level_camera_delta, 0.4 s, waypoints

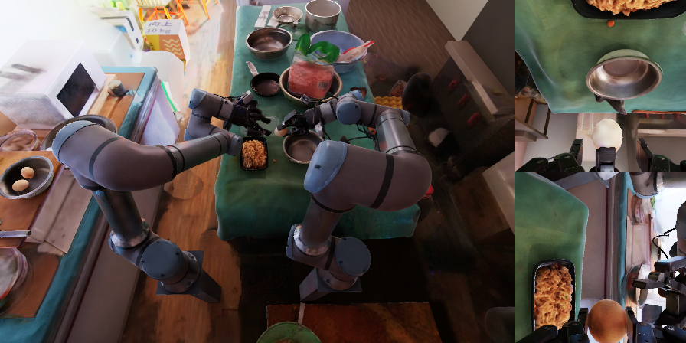R 87 795 694, -86 50 -1, -50 -87 0, 42. L 30 772 694, 86 50 1, -1 0 100, 60. Camera 1405, -2 85 53, 100 2 0

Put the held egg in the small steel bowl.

R496497499501500500483 L545522500500500500501
